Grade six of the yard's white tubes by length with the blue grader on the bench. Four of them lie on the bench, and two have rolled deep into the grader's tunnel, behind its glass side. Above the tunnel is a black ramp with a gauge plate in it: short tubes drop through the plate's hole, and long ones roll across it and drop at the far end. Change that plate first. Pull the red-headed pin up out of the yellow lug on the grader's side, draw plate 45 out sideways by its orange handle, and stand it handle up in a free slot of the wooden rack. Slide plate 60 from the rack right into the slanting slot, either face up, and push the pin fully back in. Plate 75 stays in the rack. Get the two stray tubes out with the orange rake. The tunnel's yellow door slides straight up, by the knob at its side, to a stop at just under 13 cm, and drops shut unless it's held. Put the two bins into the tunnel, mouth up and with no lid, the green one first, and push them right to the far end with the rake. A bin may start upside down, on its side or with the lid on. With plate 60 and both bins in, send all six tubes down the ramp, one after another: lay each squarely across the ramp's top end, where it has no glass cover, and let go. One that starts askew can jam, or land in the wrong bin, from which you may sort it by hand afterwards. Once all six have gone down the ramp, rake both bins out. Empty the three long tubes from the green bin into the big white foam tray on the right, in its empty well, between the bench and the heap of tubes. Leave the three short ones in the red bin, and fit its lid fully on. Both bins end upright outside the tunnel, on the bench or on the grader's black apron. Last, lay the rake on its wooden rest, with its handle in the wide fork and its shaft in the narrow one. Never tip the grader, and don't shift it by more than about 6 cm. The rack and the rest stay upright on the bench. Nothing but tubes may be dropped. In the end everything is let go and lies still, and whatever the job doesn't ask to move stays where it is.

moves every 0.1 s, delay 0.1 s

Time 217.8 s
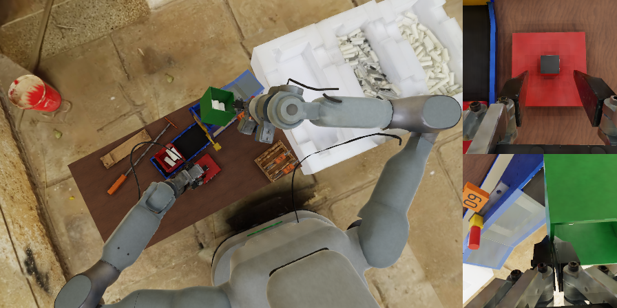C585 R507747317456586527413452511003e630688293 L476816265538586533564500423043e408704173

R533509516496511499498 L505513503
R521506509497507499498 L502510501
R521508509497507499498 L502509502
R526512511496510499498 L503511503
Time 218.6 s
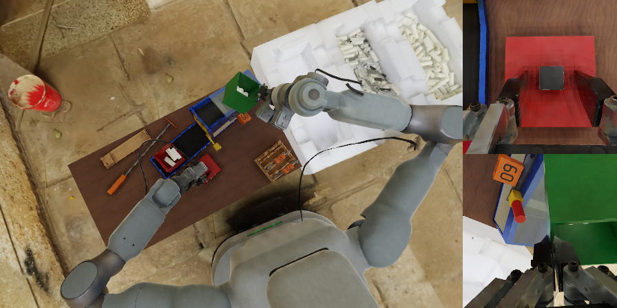C585 R527753327464589529419455537003e642690286 L479823268538587532564500423038e409708179

R532518513494512498498 L499500500500500500467
R530519512494512498498 L499500500500500500481
R530520512493513499498 L499500500500500500481e499495504
R526519510493511499498 L499501499500500500481e499495504
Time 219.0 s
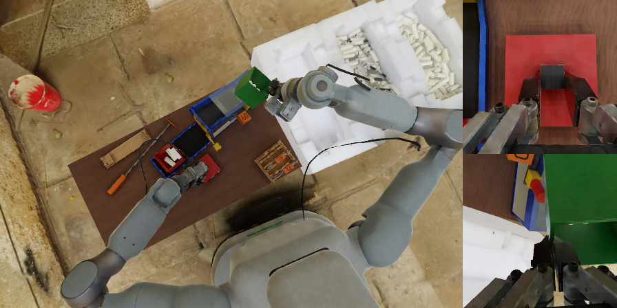C585 R538760332470592527426460554003e646691283 L479823268538587532564500423020e409708180

R525519511493512499498
R526522511492513499498
R523520509494511498498
R522520509493511499498 L498485500
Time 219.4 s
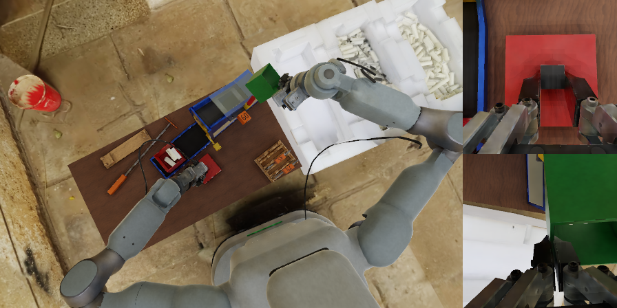C585 R548767336476594523436467569003e648693281 L479823268538587532564500423020e409706180

R522522508491513500498 L499470500
R519519508493511500498 L501471502
R518520508492511500498 L503485503
R519523508490514501498 L501496500
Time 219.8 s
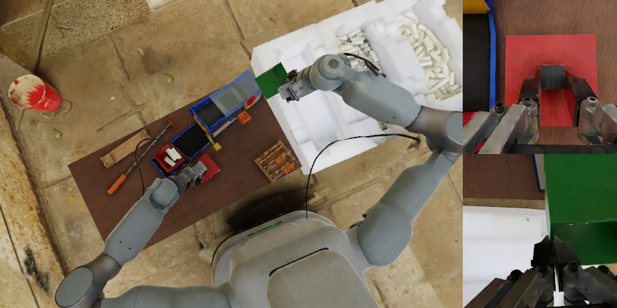C585 R556775339479596517448475582003e649695281 L478816268538587532564500423020e408703178

R521526510489516502498
R519525509488515503498
R517522509488515504498
R515521509488515504498
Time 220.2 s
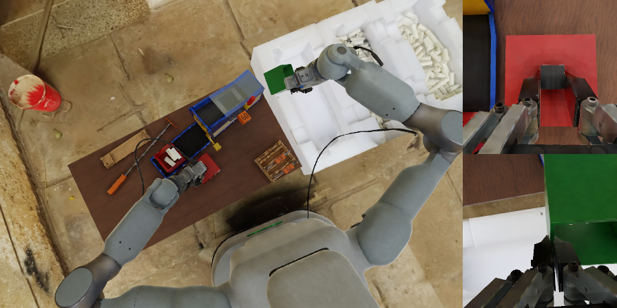C585 R563784343478597505468487594003e648698281 L478815268538587532564500423020e408703178

R514519508488515505498 Le500495504
R512517507488515506498 Le500494505
R512516508489514507498
R511515507489514508498
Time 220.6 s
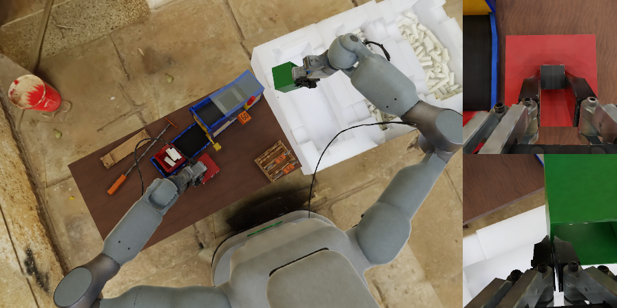C585 R569792346470595495489502599003e648702281 L478815268538587532564500423020e408702178

R510513506489514509498
R509512505489513509498
R508510505490513510498
R507509505491513512498
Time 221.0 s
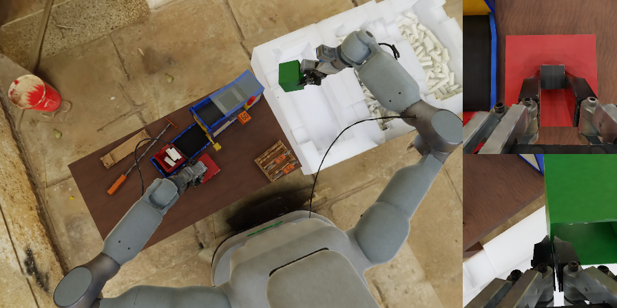C585 R572796348456589488508517598003e647706281 L478815268538587532564500423020e408701178

R508508505492513512498
R510508505492513512498 Le500495505
R508506504493513513498 Le500494506
R508506503494512514498
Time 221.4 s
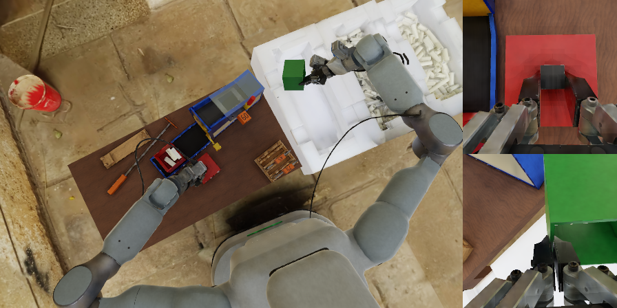C585 R574799350438578488521531593003e649711278 L479815268538587532564500423020e408701179

R508506503496512514498
R508505503496513514498
R507504503498512515498
R506504502499512515498
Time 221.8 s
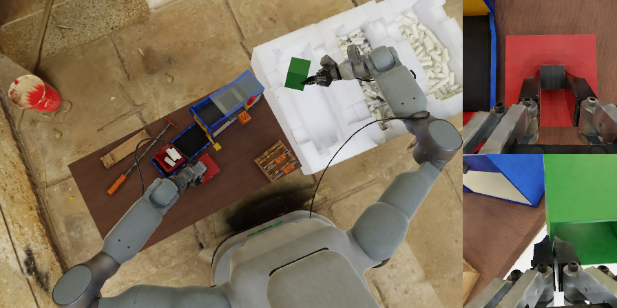C585 R577800352422562497530542586003e651715274 L478815268538587532564500423020e408700180

R506505501499512515498
R505504501500512515498
R505503501502511515498
R504502500503511515498 Le500496505
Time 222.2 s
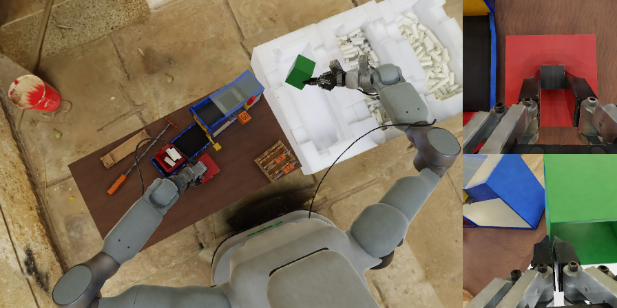C585 R579801354411543512534549580003e654721269 L478815268538587532564500423020e408700180

R503503500503512515498 Le500495505
R501503499504511515498
R500502498506511514498
R500501498507511514498
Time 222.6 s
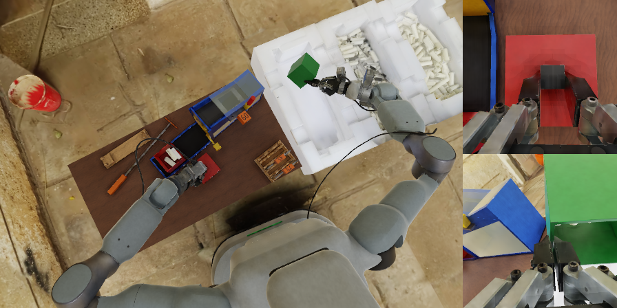C585 R581801355407522530537551577003e655727263 L478815268538587532564500423020e408699181

R499501499507511514498
R498501499508511514498
R500500499509511513498
R501500499509511513498
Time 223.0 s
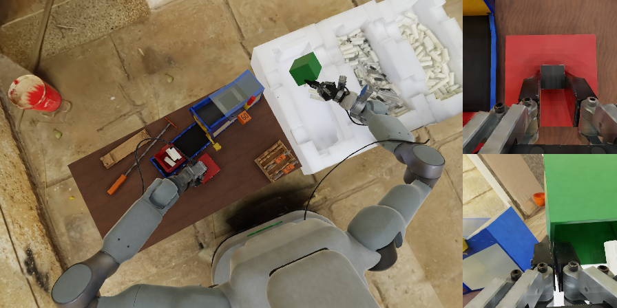C585 R581800356412500547540550577003e654736258 L478815268538587532564500423020e408698181

R500501499505506507498
R500502498 Le500497504
R501498501 Le500497504
hold
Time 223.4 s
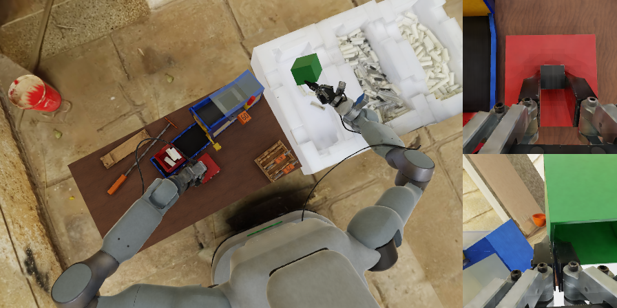C585 R581801355416490553542549576003e651742256 L479815268538587532564500423020e408698181

hold
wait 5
R499500498497497497498 L493487497
R499500498494493493498 L487474494499499500490
R501499499494492492498 L485472494
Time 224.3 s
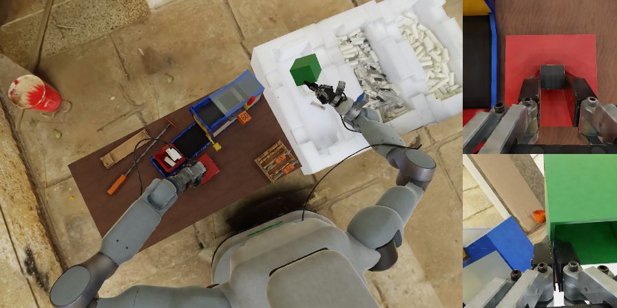C585 R580801355414494550541550576003e652740257 L477812267538587531564500423020e408696179

R500499500495492492498 L481474497500499499490
R499501498494492491498 L474476498
R501499500494493491498 L472479500500498500490
R500499499495493491498 L470483505
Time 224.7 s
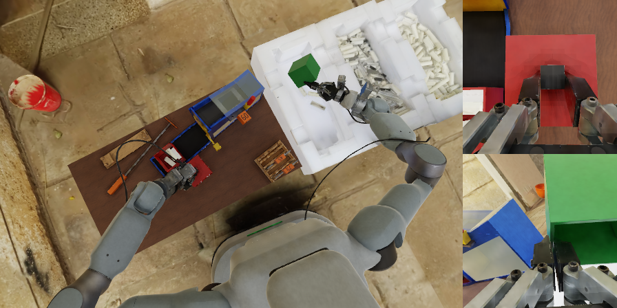C585 R580801354409509540538551577003e655733260 L469802264539587531565498424020e408692169

R498500498495492490498 L467485509
R499499499495493491498 L466487511
R500498501496493491498 L466492515
R499500499496492490498 L466497519501500501490
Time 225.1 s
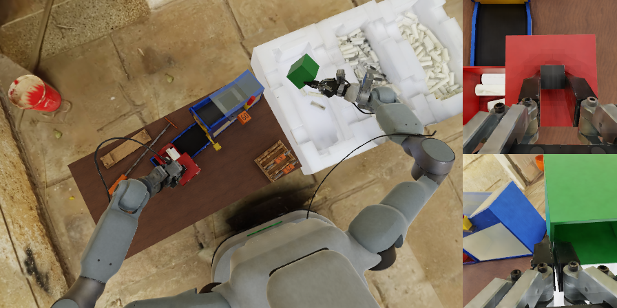C585 R580801354407524528537552577003e656727263 L458797267539587531565498424020e408691166

R500499500497493491498 L468499520
R500498500498493491498 L470505520
R499499498498492490498 L470510522501500501490
R499497500498492491498 L472512520e499510518
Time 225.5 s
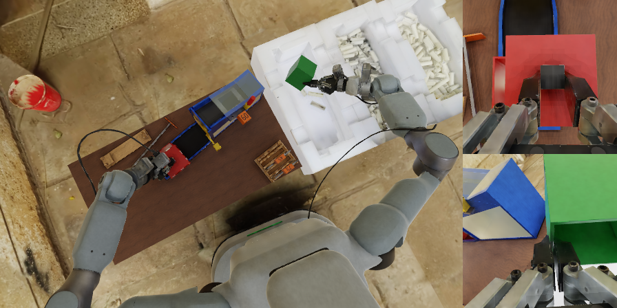C585 R579802353409538516535550579003e655723267 L447797275539586532564500423020e407690170

R498497499498491489498 L482508510e500509508
R498499499499490486498 L493503503
R495495498500488485498
R493494498501488485498
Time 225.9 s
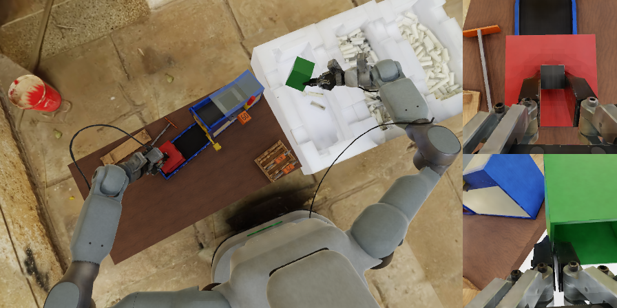C585 R579802352416555503533545583003e653718271 L441800279538587532564500424020e407692174

R491494498502488486498e492492511
R492495496503488487498e492493510
R491493495504488488498
R491493493505487487498
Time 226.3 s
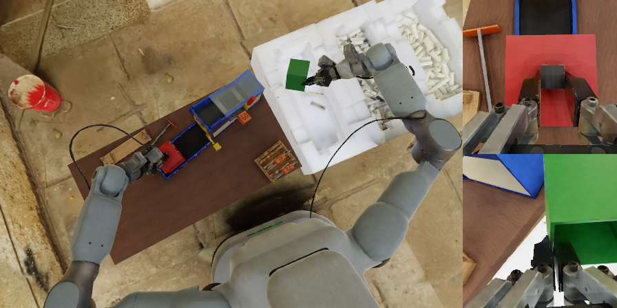C585 R577801351430571492526536590003e650714275 L441800279538587532564500424020e407692174

R489493485507485489498
R487492478508484492498
R489494472509484495498
R489495469510484497498
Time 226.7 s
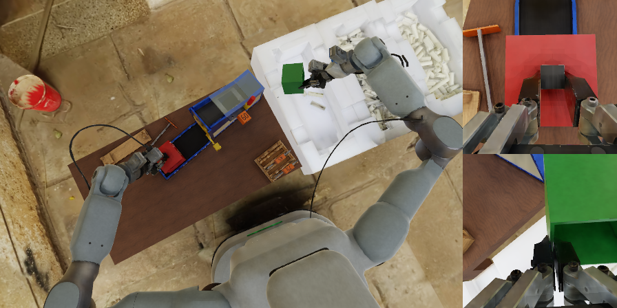C585 R573798345444582487511523597003e651710276 L441800279538587532564500424020e407692174

R488496466511484497498
R487496466511484496498
R486497467511484496498
R486498468511483497498
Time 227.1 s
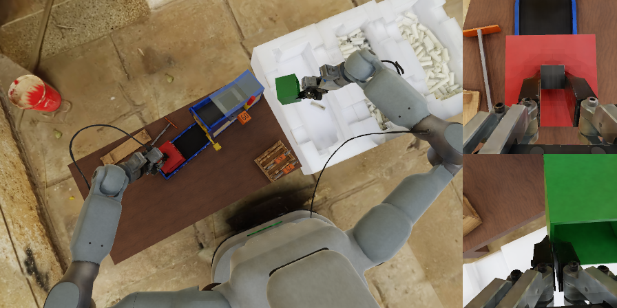C585 R569797333452587489490507599003e657706272 L441800279538587532564500424020e407692174

R486500469510484497498
R486500470510484496498
R486500470511484496498
R486500471511484497498
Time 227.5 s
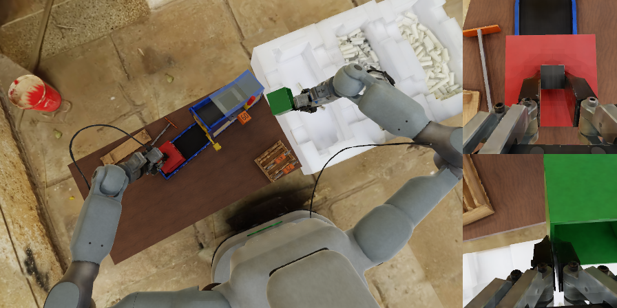C585 R565797322459591493468493594003e659704269 L441800279538587532564500424020e407692174

R486502471510484497498
R485502473510484496498e501504497
R485502474511484496498e500506498
R484502473510484497498
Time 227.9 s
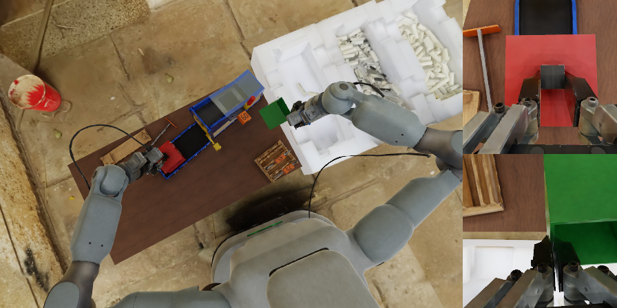C585 R560797313466594499446481582003e660704268 L441800279538587532564500424020e407692174

R483502474510484497498
R483503475510484497498
R483503475510484497498
R483503477510484497498
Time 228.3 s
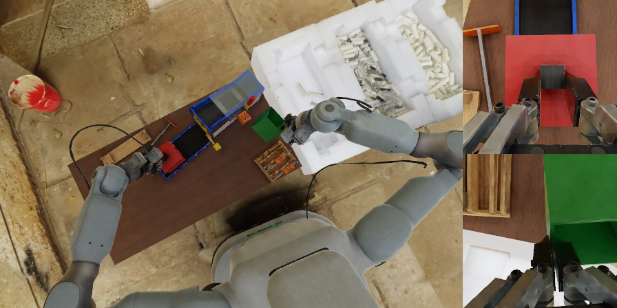C585 R554798304470595507428473564003e659705269 L441800279538587532564500424020e407692174

R483503478510484497498
R483503478510484497498
R483503478510484496498
R482503479510484496498
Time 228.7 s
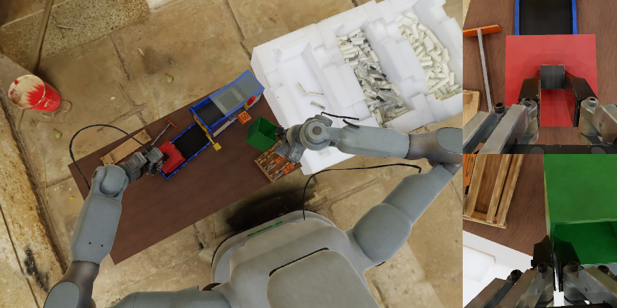C585 R548799297472595516415468541003e655708273 L441800279538587532564500424020e407692174

R482504480510484497498e486515510
R483504481509484497498e486516509
R489503485504491498498
R489503489504492499498
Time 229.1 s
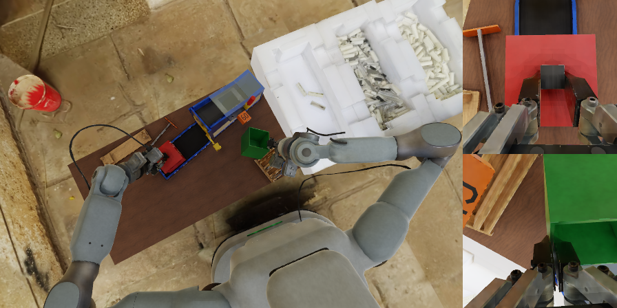C585 R541800291473593523407469517003e650712277 L441800279538587532564500424020e407692174

R490504491506491498498
R489504487506490498498
R493502492503494499498
R495502494502495499498
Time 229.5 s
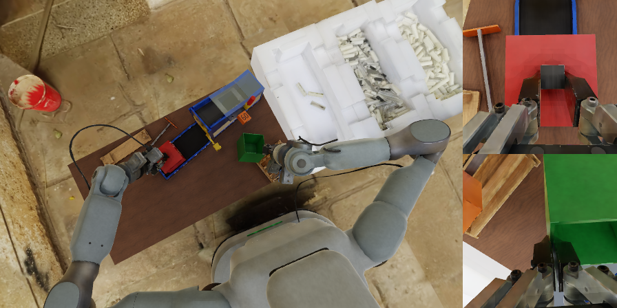C585 R537801288472592527405470504003e645715280 L441800279538587532564500424020e407692174

R495502496503495499498
R494502494503495499498
R495502494502496499498
R495502495502496499498
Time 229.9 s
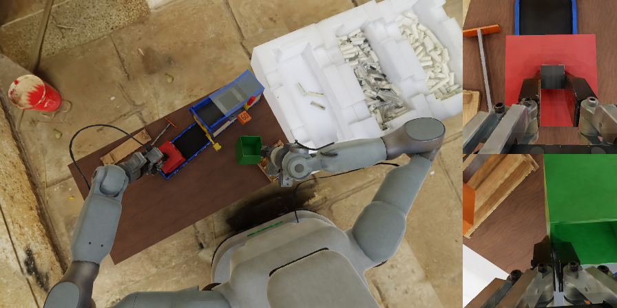C585 R535802287471591529404471496003e643716281 L441800279538587532564500424020e407692174

R496502495503496499498
R495501495503496499498
R497501495
R499501498
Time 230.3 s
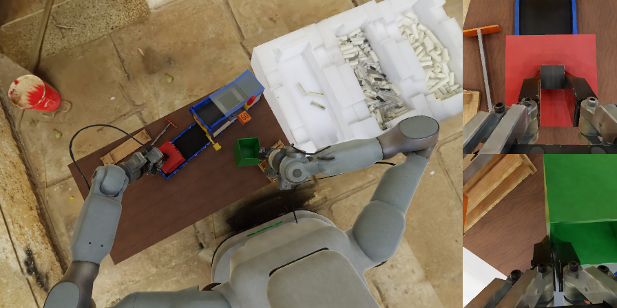C585 R533802286471590531404473490003e641717283 L441800279538587532564500424020e407692174

hold
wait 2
R491503495504493499498 L500506501
R482504491509486497498 L500511501
R478507486510484496498 L500512500
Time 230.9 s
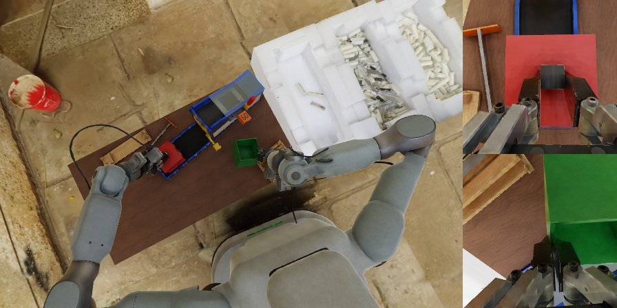C585 R530803285470589534405475482003e638718284 L441801279538587532564500423020e407693174

R478508488510484496498 L500511499
R479509490509484496498 L500510500
R480509491510484496498 L500510500
R481511493510485496498 L500506500
